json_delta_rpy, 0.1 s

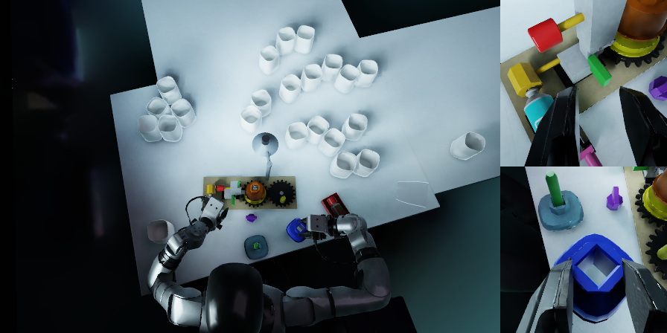R 217 -184 136, 4 76 -64, 100 -5 0, 34. L 299 76 95, 65 -42 -64, -54 -84 0, 30. Camera 77 -22 1150, 33 0 -94, -1 -100 0

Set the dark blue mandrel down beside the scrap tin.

{"right": {"position": {"x": 4.2, "y": -15.4, "z": -15.5}, "rotation": {"roll": -0.2, "pitch": 0.1, "yaw": -3.9}, "grip": 0.00}}
